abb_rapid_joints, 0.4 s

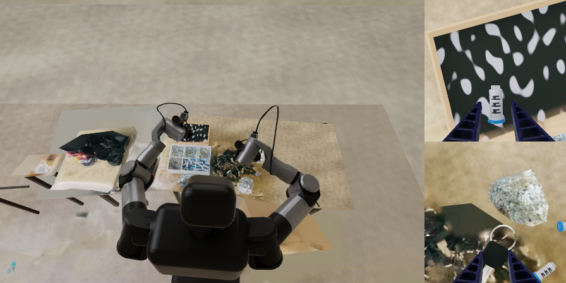R joints -65 -57 49 -110 -54 92 -13, 456 -212 103, 44 -13 -89, -26 -97 1, 26. L joints -63 34 -32 -68 45 75 70, 589 154 61, 48 -12 -87, -23 -97 1, 32. Camera -103 -42 1246, 48 3 -87, 7 -100 1
T_ROB_R: MoveAbsJ [-64.7,-57.2,48.7,-110.4,-54.1,92.5,-13.4], vmax, fine, tool0;
T_ROB_R: g_MoveTo 26.1;
T_ROB_L: MoveAbsJ [-63.3,34.4,-32.3,-67.8,45.2,74.6,70.2], vmax, fine, tool0;
T_ROB_L: g_MoveTo 32.3;

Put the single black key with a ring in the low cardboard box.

T_ROB_R: MoveAbsJ [-70.4,-50.8,52.7,-103.5,-53.8,88.2,-20.2], vmax, fine, tool0;
T_ROB_R: g_MoveTo 0.0;
T_ROB_L: MoveAbsJ [-63.8,37.6,-30.6,-73.3,47.2,79.4,69.1], vmax, fine, tool0;
T_ROB_L: g_MoveTo 33.4;
